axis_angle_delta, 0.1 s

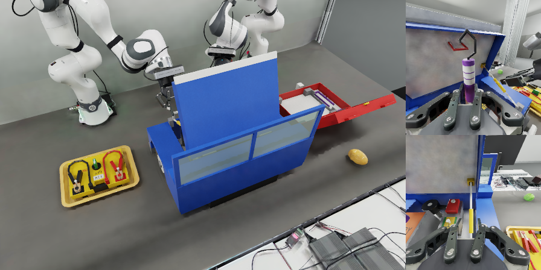R 475 -190 306, 75 0 -66, 0 -100 0, 42. L 474 1 354, 82 -52 -22, -53 -85 0, 28. Camera 1335 -459 1077, -64 29 -71, 41 91 0

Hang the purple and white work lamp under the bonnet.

right position: 0.0 0.0 0.0; gripper: 4.2
left position: 3.5 -0.5 -0.3; rotation: 0.11 0.88 -0.47 1.0; gripper: 0.0
